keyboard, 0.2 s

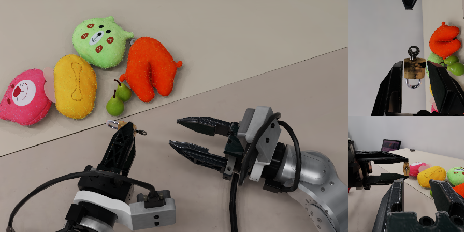R 9 556 271, -95 0 31, 31 1 95, 29. L -58 563 272, 31 3 95, -1 100 -3, 24. Camera 682, 0 88 47, 100 0 0

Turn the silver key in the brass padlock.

R> a9 w1 x1 L> x24
